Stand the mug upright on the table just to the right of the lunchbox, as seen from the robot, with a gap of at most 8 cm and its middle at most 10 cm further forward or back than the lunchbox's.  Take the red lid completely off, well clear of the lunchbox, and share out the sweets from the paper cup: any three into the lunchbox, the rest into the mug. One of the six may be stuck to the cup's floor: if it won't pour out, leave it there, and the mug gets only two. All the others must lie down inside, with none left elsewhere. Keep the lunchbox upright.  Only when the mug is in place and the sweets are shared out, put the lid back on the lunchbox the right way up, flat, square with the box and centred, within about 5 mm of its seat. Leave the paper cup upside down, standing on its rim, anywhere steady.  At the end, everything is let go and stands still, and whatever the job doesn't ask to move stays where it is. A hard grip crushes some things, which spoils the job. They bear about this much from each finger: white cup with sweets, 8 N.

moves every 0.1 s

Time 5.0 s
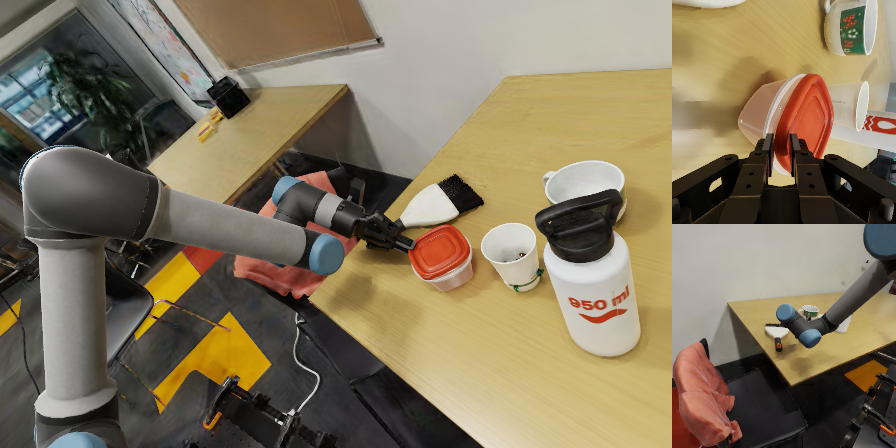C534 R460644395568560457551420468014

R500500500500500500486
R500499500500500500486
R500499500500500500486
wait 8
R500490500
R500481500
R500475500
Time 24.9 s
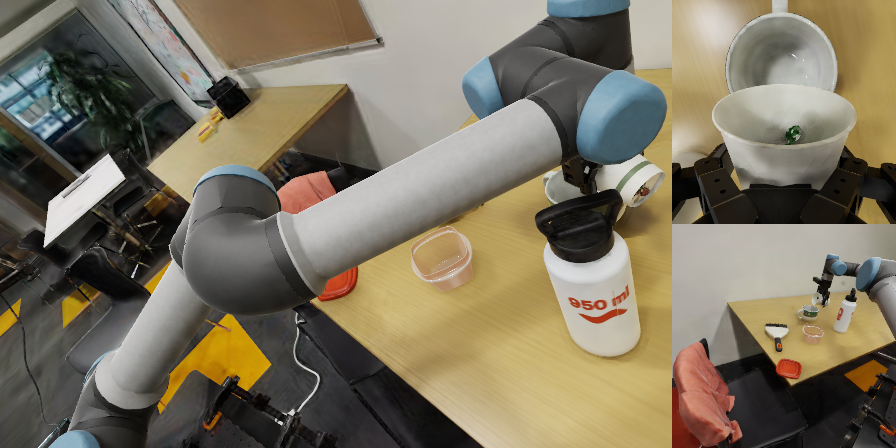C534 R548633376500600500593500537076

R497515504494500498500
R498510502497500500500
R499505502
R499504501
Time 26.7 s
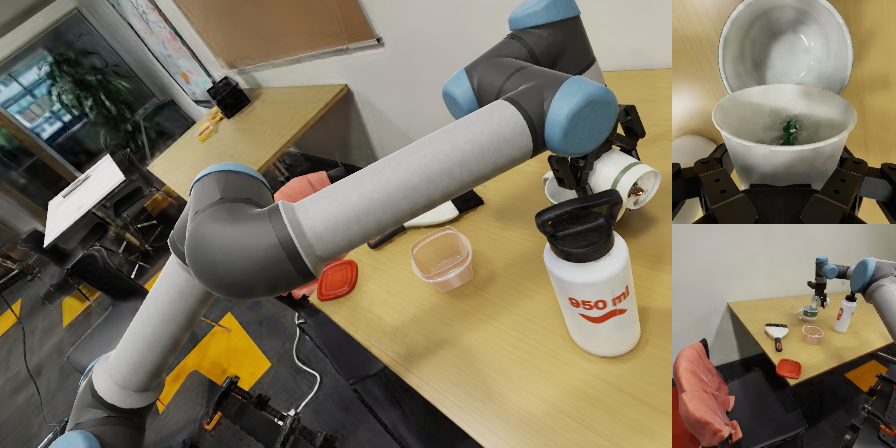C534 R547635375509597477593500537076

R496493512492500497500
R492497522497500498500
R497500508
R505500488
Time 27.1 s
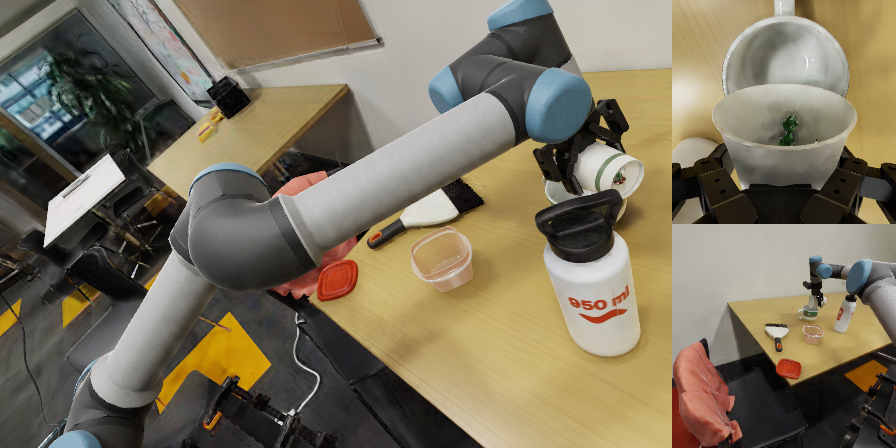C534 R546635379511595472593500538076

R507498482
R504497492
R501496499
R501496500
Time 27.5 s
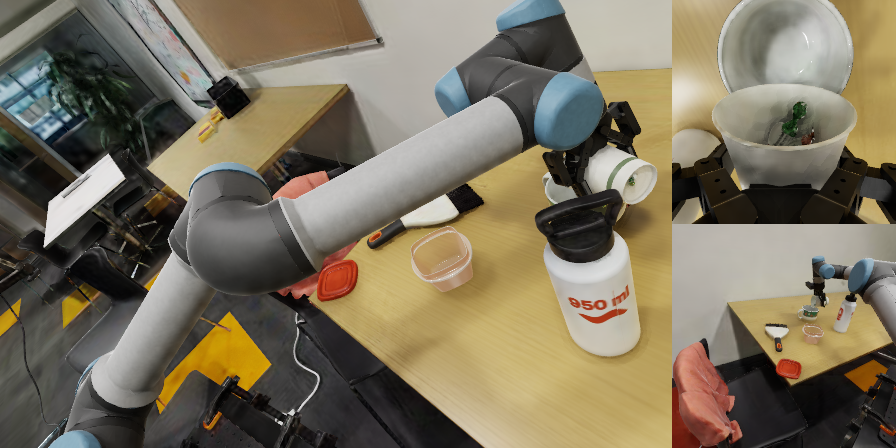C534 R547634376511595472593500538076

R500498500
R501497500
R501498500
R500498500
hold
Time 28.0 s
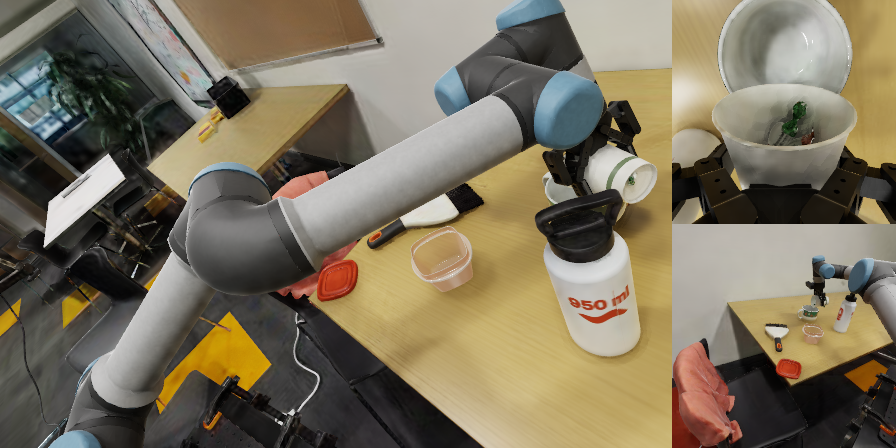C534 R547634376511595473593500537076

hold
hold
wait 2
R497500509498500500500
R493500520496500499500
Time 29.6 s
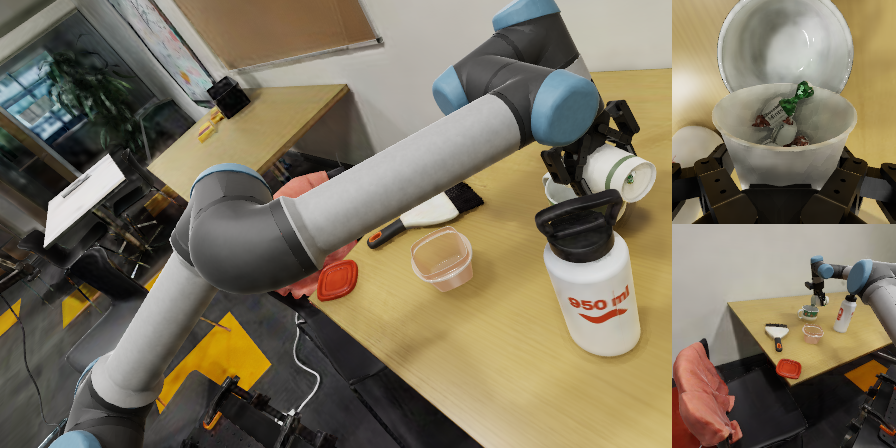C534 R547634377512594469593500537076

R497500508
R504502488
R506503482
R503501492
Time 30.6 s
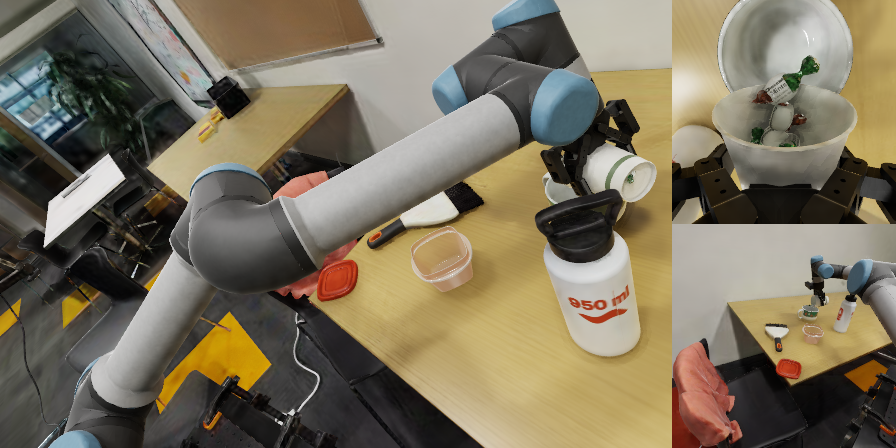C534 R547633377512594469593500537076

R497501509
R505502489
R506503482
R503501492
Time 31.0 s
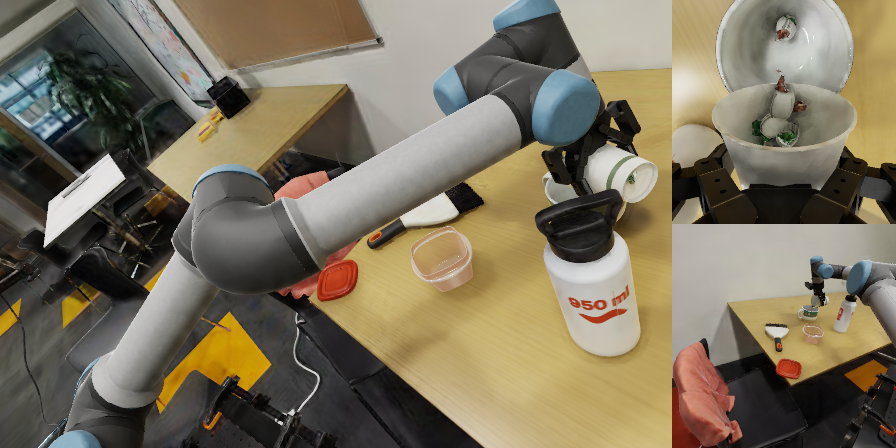C534 R547634375512594468593501537076

hold
hold
hold
hold
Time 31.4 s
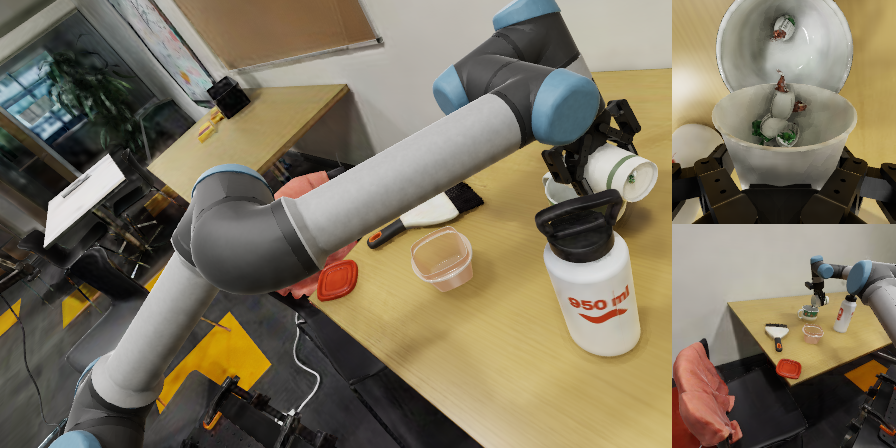C534 R547634375512594468593500537076

hold
R495501510
R491501520
R496501508
R505501488
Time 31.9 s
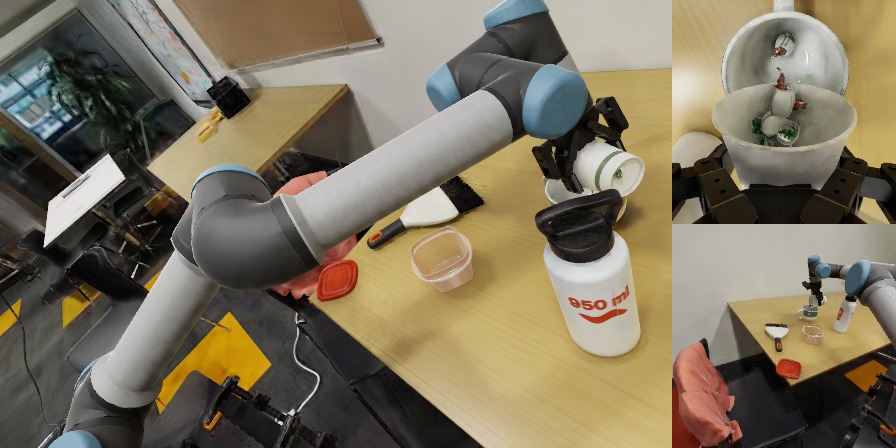C534 R546634379512594468593500537076

R507502483
R504500492
hold
hold
R496499510
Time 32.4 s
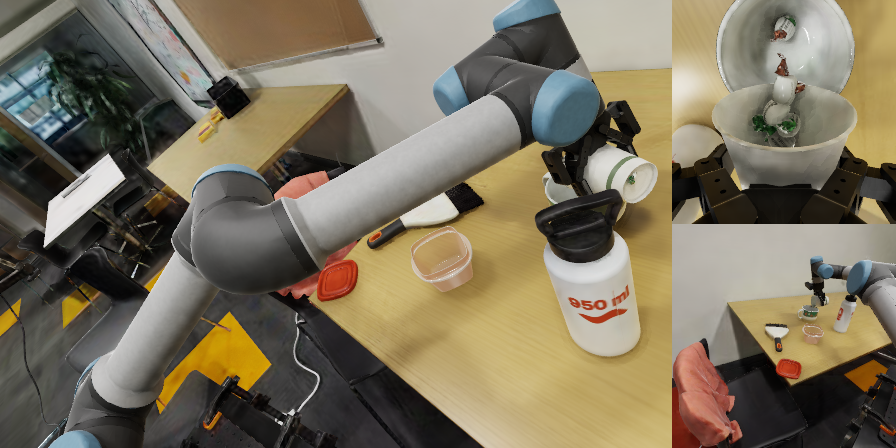C534 R547634376512594468593501537076

R492499519
R497500508
R505501489
R507502484
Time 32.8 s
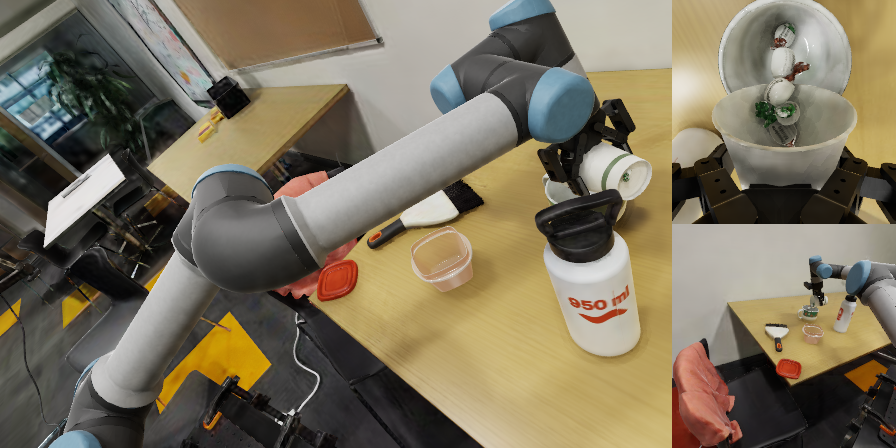C534 R547634376512594468593501537076

R503500492
hold
hold
hold
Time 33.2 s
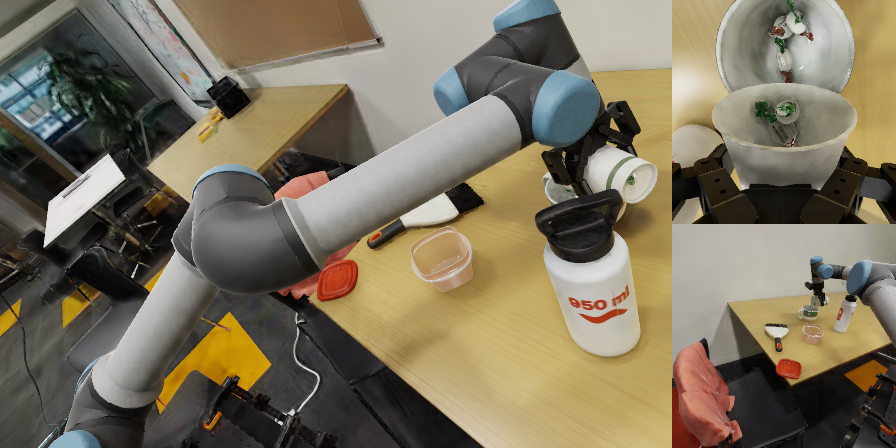C534 R547634375512594468593501537076

hold
hold
hold
R500494500502500500500
R500490500505500501500
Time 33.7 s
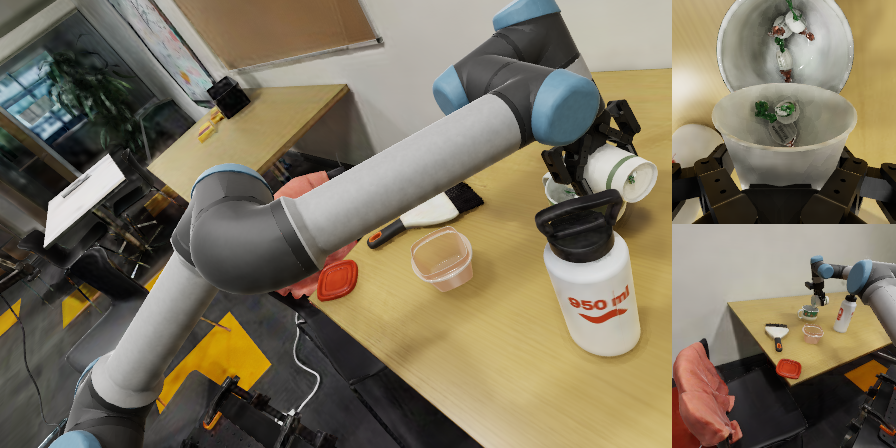C534 R547634375512594469593501537076

R500478501511501503500
R500470502515502504500
R498464502518502505500
R496463502519502505500
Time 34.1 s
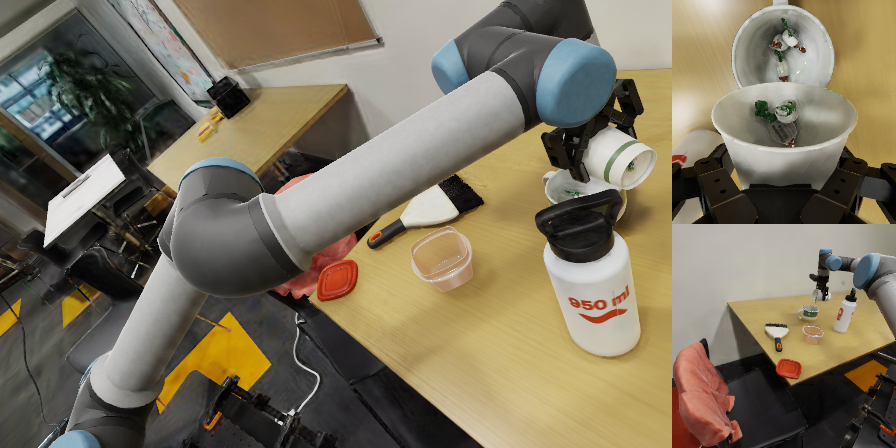C534 R547623376507599486594499535076

R483472501520501506500
R471481501519502506500
R452495500518501505500
R442502500518502504500
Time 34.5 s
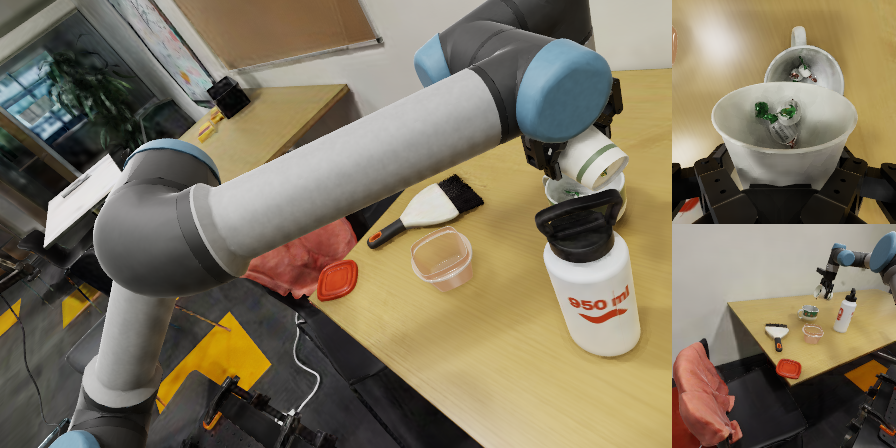C534 R538617376500600507594498533076

R433509499518502505500
R434509499518502505500
R434509499518501505500
R435509499518501504500
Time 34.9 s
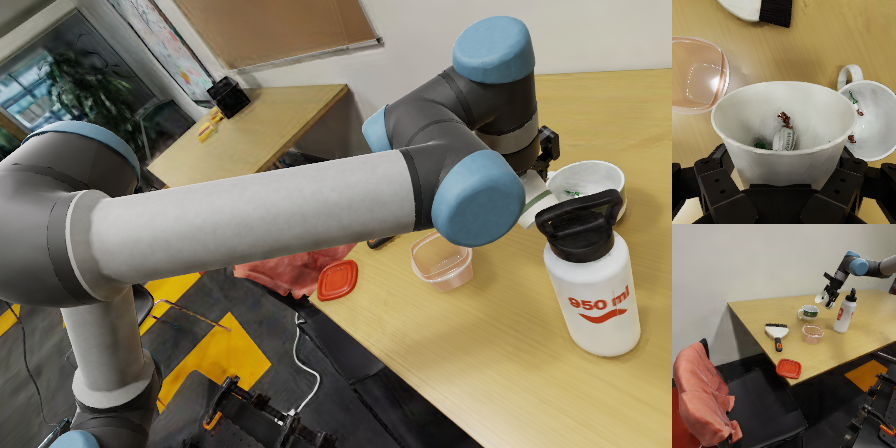C534 R511622375494595531595496530076

R439510496519502505500
R443510494519502505500
R450511490519502506500
R454512488519502505500
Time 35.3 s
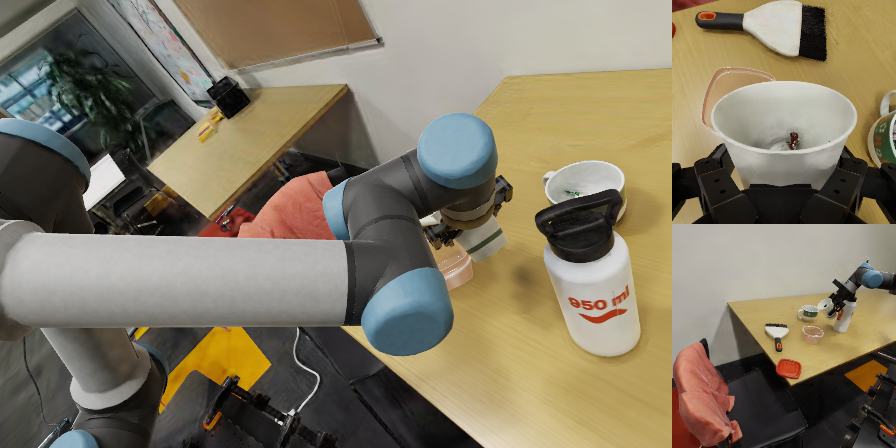C534 R490626372489585552596496527076

R461513484519502505500
R464513482520502505500
R470513480520501506500
R471513478520502506500
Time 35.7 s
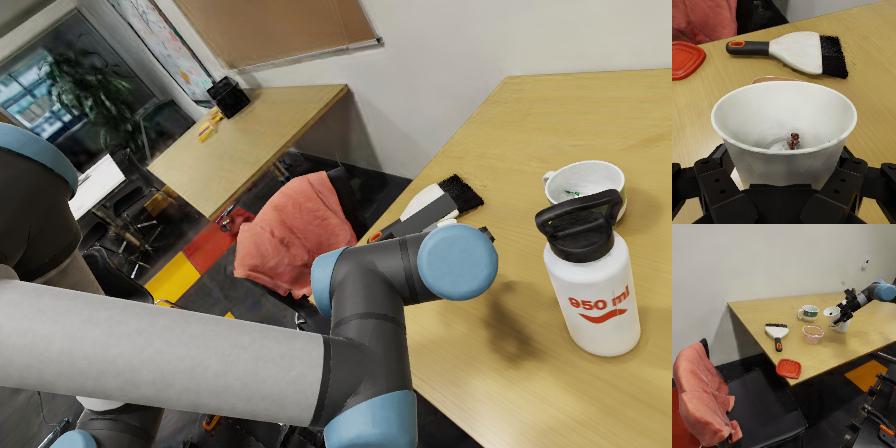C534 R479630366485571568597497525076

R474514478519502505500
R474517478519502505500
R479520480520502506500
R483522481520502506500
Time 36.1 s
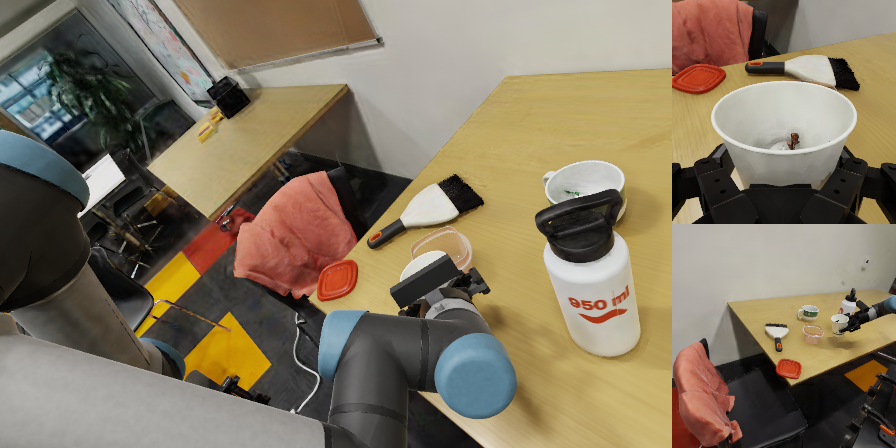C534 R469636357482550585598497522076

R489526484519502506500
R493529485519502506500
R498529489516502505500
R500526490513502504500
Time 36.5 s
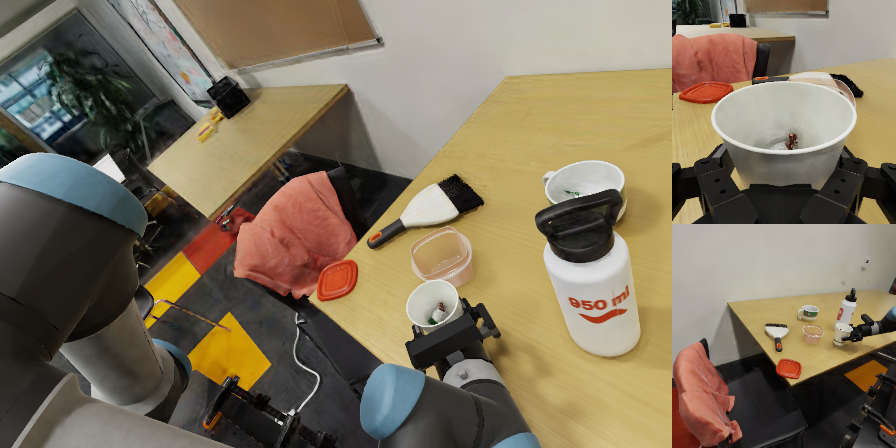C534 R466646352481529594598500520076

R501519495507501502500
R502513497504501501500
R502507500
R502505500
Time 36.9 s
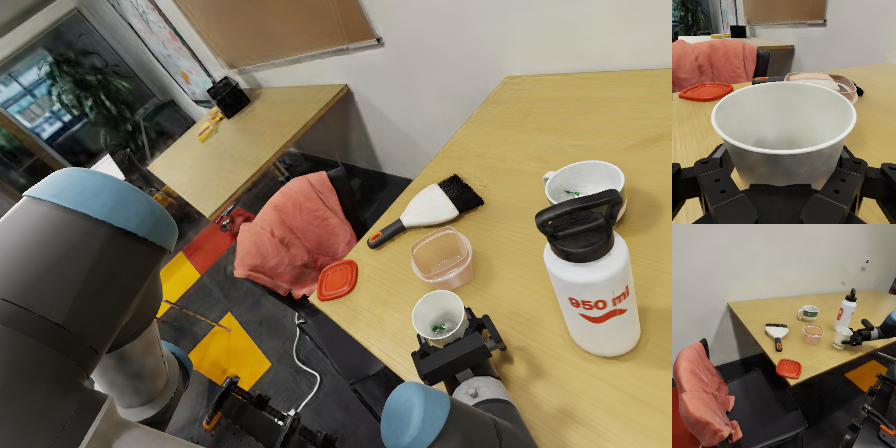C534 R466650351481524595598500519076

R502503500
R502503500
R502502500
R502502500
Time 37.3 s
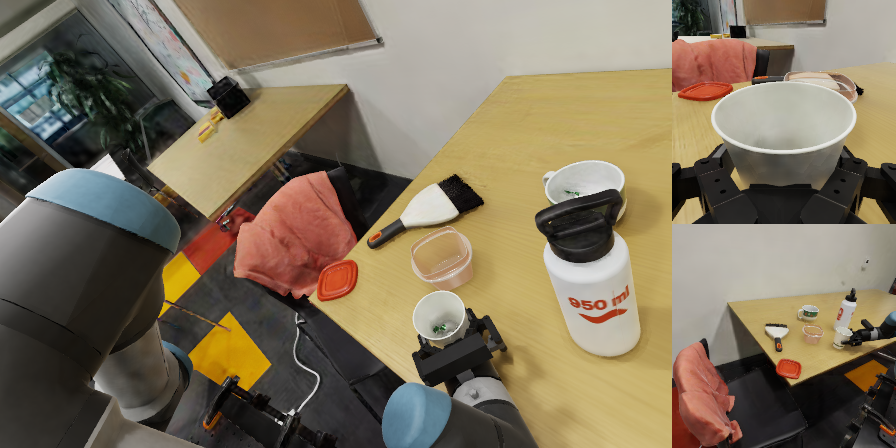C534 R466650351481524595598500519076

hold
hold
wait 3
R500500500500500500509
R500500500500500500509
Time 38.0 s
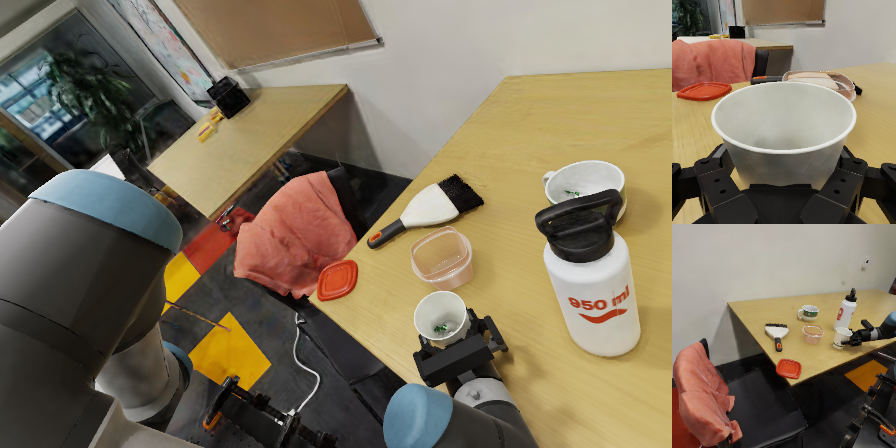C534 R466650351482524595598500519080

R500500500500500500509
hold
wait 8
R501499496
R501497491
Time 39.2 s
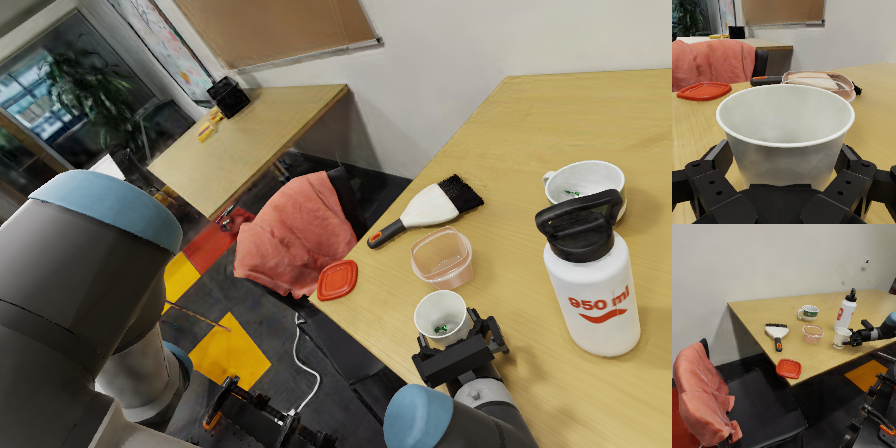C534 R467650350482524595598500519085

R503495483
R503494477
R505490474
R504487475
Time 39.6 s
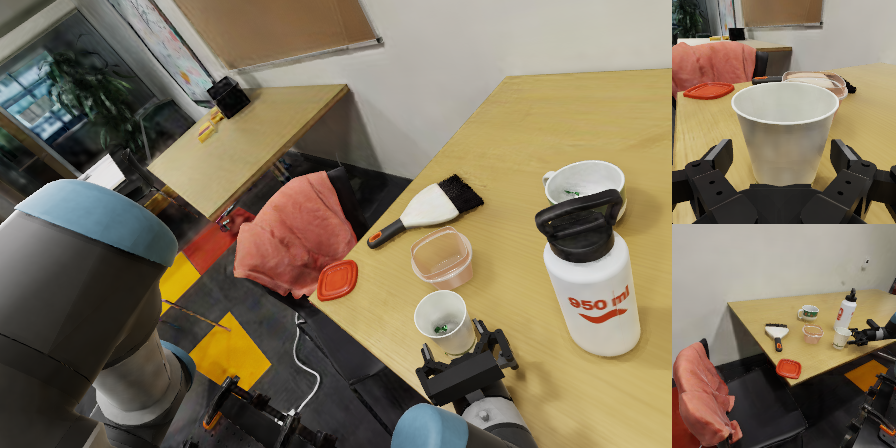C534 R468648342482524596598500518085

R504472480
R503460484498500500500
R505457495492501499500
R507463504485503499500
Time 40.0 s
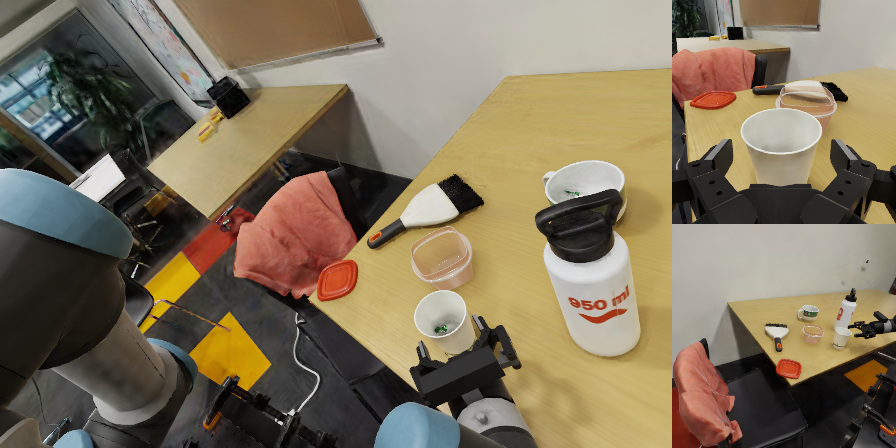C534 R470636338484529594599501517085

R510474519476506498460
R512480527470508498460
R514486534466510498460
R516488534466512499470
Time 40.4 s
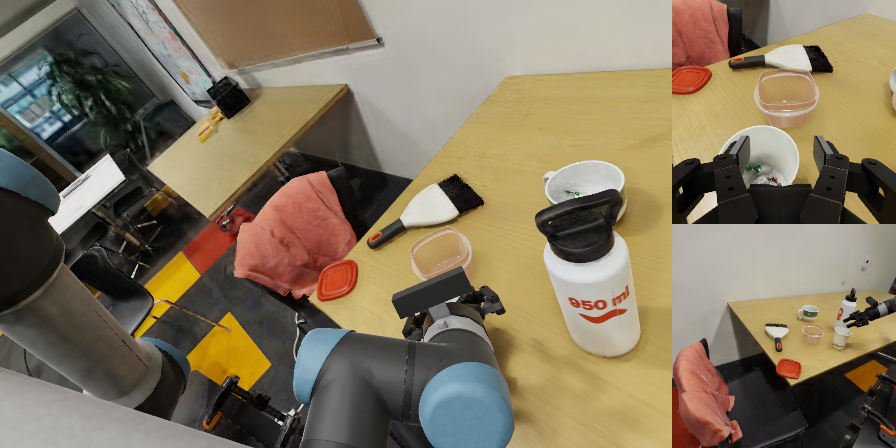C534 R475630345492556582600502508056

R520491533471516499484
R525493531476519499500
R530495527483524499500
R534496525487527499500
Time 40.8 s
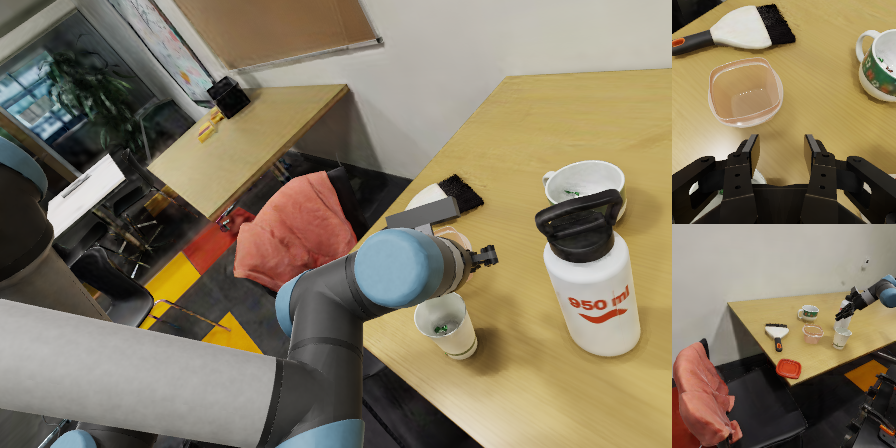C534 R485627358512580558598499480040

R539498522493531498500
R542499521496533498500
R545500518500536496500
R547501517503537496500
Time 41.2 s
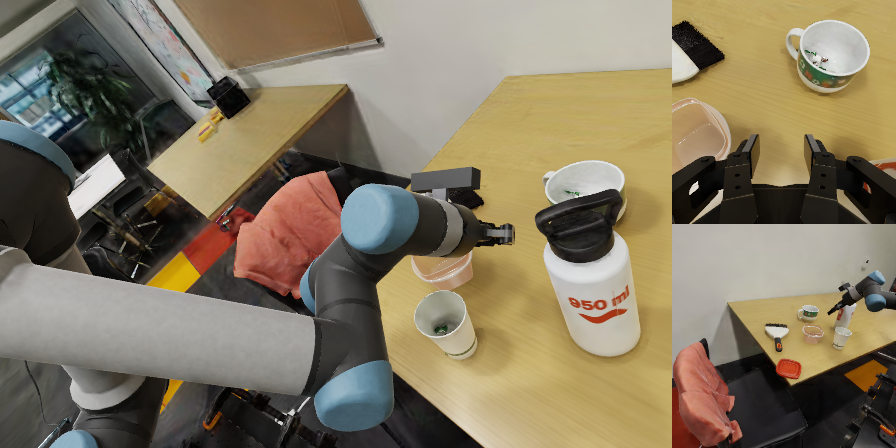C534 R501626365537582545581495442040

R549501516504538495500
R549501516505538495500
R549501515504538495500
R548502515504538494500
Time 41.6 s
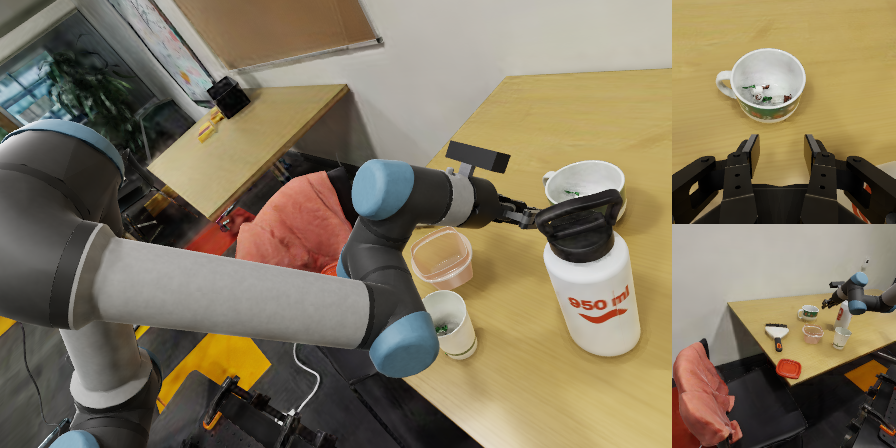C534 R519627370559576526545496411040

R549505515504537495500
R548509515504536495500
R544516512504528496500
R539521510502522497500
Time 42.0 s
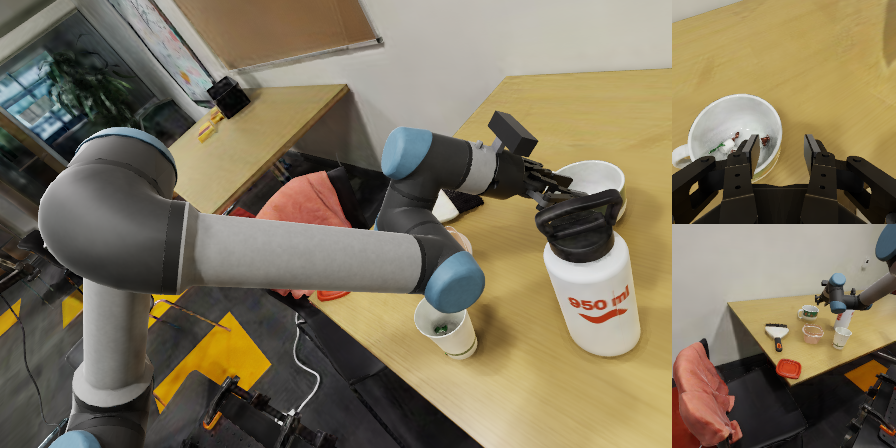C534 R536631375569572503506499400040

R527520506501513498500
R518515505501510499500
R506508502500504499500
R503503502
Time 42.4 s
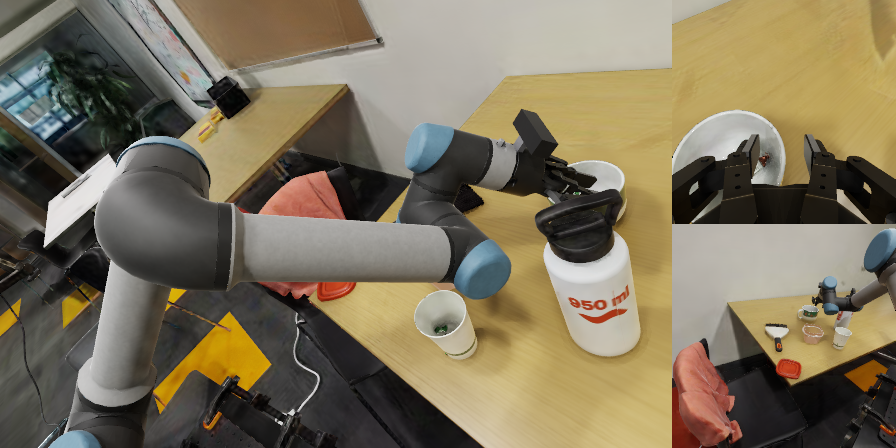C534 R542636376570571496495500400040

hold
hold
R498501501
R498501501
hold
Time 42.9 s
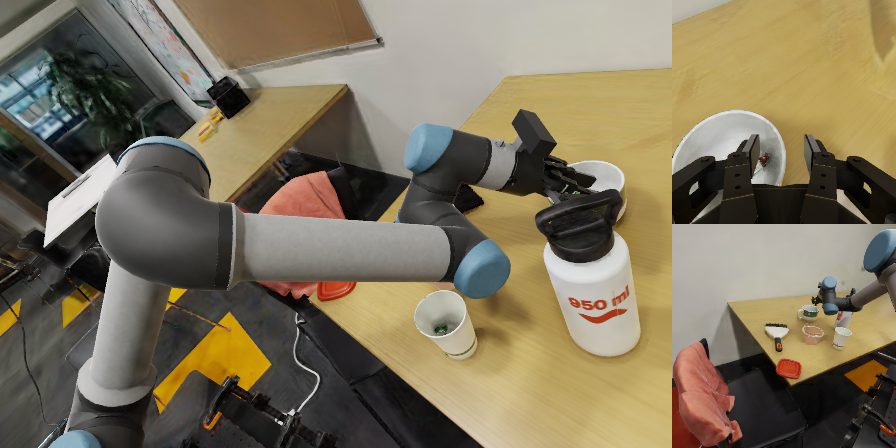C534 R542636376571571496495500400040

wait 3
R500503500
R500506500
R500512500
R501515500
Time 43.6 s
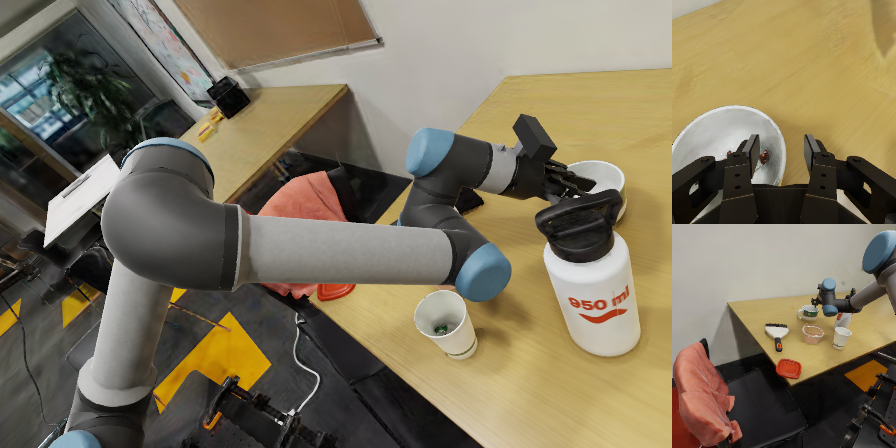C534 R542638376570571496495499400040

R501518500
R501518500
R501515500
R501513500
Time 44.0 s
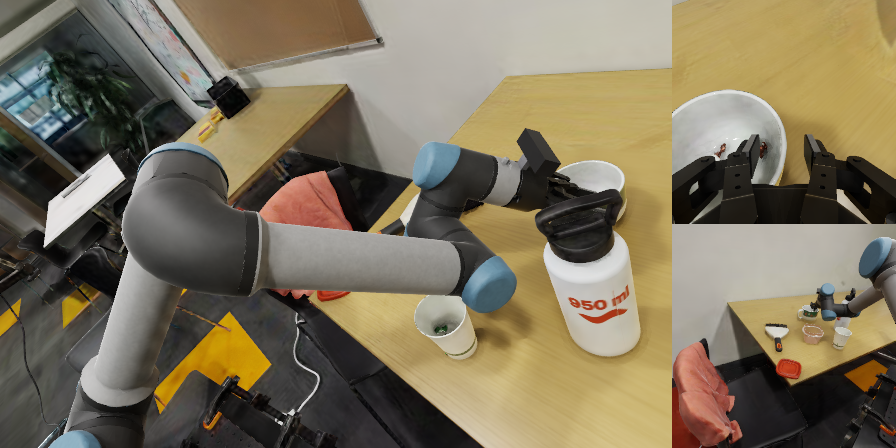C534 R542645376570571496495499400040

R502508500
R502505500
hold
hold
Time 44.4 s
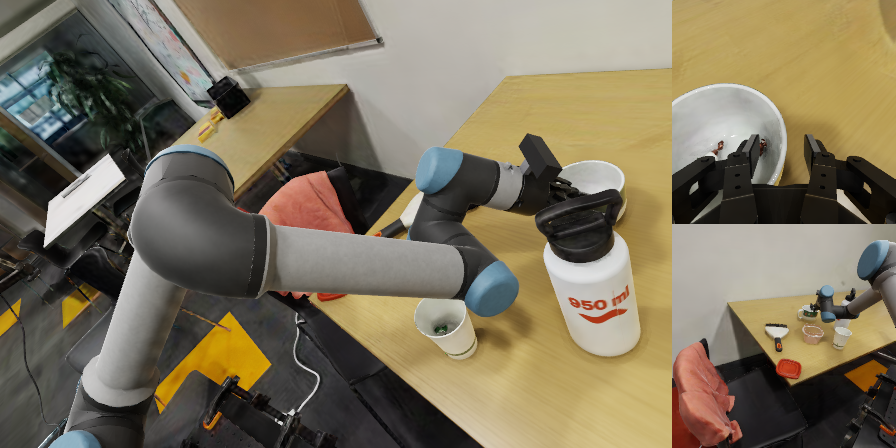C534 R542647376570571496495499400040

R501498500
R501498500
hold
R501499500501500500460
R501499500501500500460
R500499500500500500460
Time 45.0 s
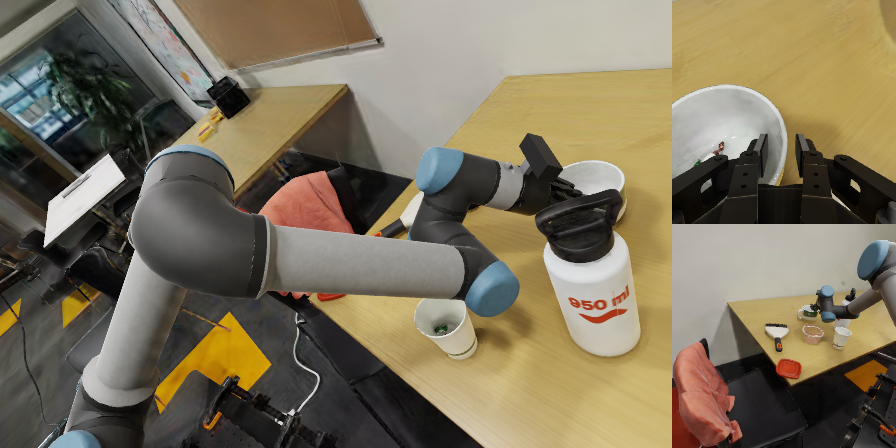C534 R542647376570571496495500400018

R500499500500500500475
R500499500500500500489
R500500500500500500490
R500500500500500500490
R500500500500500500490
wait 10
R500493500
